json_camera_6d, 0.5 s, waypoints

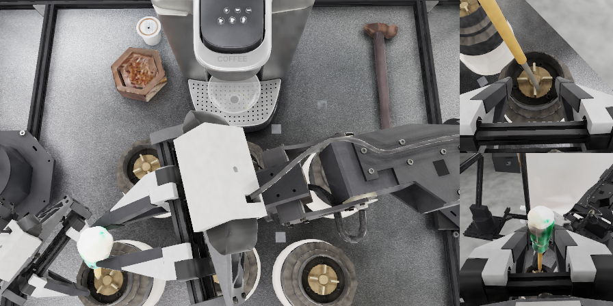R -106 78 357, -94 31 17, -25 -93 28, 24. L -202 182 620, 69 59 41, -57 80 -20, 50. Camera 805, -2 -27 -96
{"right": {"position": [-0.106, 0.078, 0.357], "rotation": [-0.248, -0.219, -0.944, -0.251, -0.926, 0.280], "gripper": 0.024}, "left": {"position": [-0.202, 0.182, 0.620], "rotation": [0.445, 0.096, -0.891, -0.567, 0.800, -0.197], "gripper": 0.050}}

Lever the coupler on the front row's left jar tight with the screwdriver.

{"right": {"position": [-0.105, 0.074, 0.358], "rotation": [-0.245, -0.214, -0.946, -0.246, -0.930, 0.274], "gripper": 0.000}, "left": {"position": [-0.205, 0.182, 0.627], "rotation": [0.463, 0.112, -0.879, -0.567, 0.800, -0.197], "gripper": 0.050}}
